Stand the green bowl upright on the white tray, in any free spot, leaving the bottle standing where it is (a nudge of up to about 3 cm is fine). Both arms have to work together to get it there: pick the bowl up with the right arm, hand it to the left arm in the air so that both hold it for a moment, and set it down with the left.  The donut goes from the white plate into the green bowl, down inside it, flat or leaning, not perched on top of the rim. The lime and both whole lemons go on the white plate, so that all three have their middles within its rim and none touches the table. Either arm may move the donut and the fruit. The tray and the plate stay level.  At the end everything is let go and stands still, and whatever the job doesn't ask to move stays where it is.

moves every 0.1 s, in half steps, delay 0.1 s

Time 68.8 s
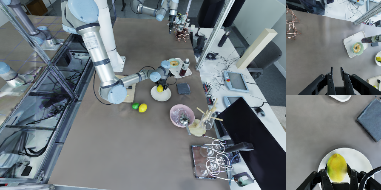C555 R547744440500600500577500436063 L582692608498596471493471404030

R500486498500500500522
R500472498500500500522
R492448490504510504517
R485426480508518506500
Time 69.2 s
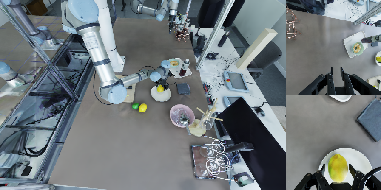C555 R547742440500600500577500436085 L582692608498596471493471404030

R469408457512530510500
R454398437516540512500
R440394420518546514500
R432394408520550515500
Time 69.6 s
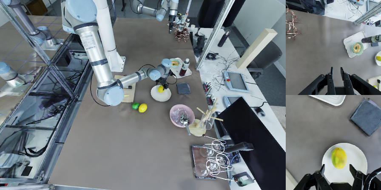C555 R543732435496600505568507427085 L582692608498596471493471404030

R428400406520550515500
R428406406522552515500
R446430429516540512500
R463452451512526508500
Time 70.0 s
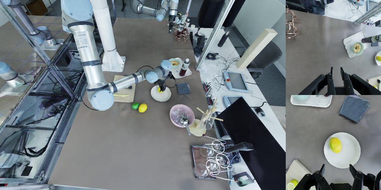C555 R535721424491598515550517415085 L582692608498596471493471404030

R479470473506514504500
R490482486504508502500
R496490492
R498492496
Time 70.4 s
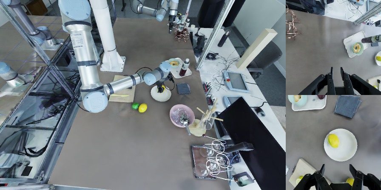C555 R532718420490598518544521413085 L582692608498596471493471404030

R500496498
hold
hold
hold
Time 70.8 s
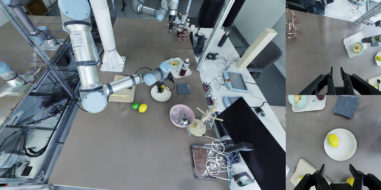C555 R532717420491598519544521412085 L582692608498596471493471404030

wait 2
R487512478
R452540421
R400572347
R348592286
R367576313
R349570310
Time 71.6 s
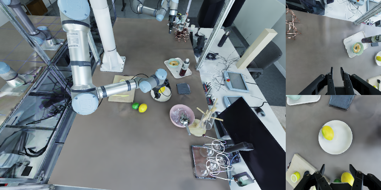C555 R520726402491598519544521413085 L582692608498596471493471404030

R368550345
R401534389
R434522428
R463512459
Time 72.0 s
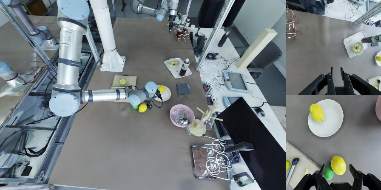C555 R506731385491598519544521413085 L582692608498596471493471404030

R479506479
R490504488
R494502494
R496502496
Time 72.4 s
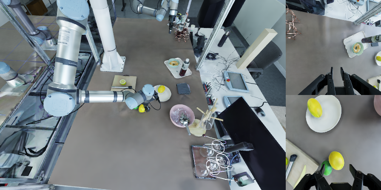C555 R504732383491598519544521413085 L582692608498596471493471404030

hold
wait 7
R502510504
R500520506500504500500
R500528506500506500500
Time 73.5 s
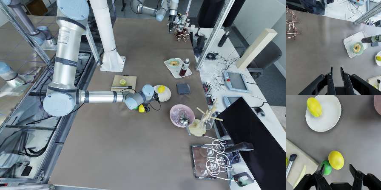C555 R504732383491598519543521412085 L582692608498596471493471404030

R500530508500506500500
R498530506
R498530506
R496528506
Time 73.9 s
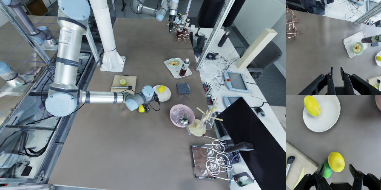C555 R504736384491598519541521411085 L582692608498596471493471404030

R496526506
R496524506
R498522504
R498520504
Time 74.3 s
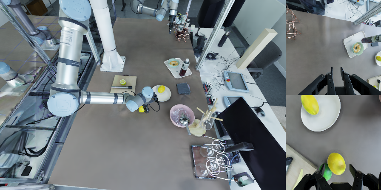C555 R503739384491598519541521411085 L582692608498596471493471404030

R498520504
R498518504
R498516504
R498514504
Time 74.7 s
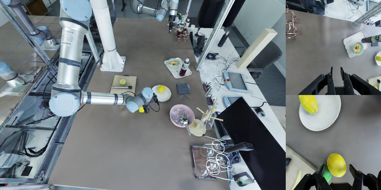C555 R503741385491598519541521411085 L582692608498596471493471404030

R498512502
R498512502
R498510502
R498510502
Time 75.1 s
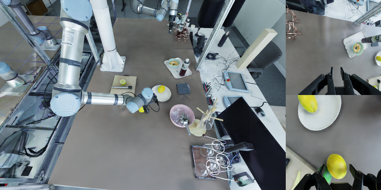C555 R503742385491598519541521411085 L582692608498596471493471404030

R498510502
R498510502
R498510502
R498510502
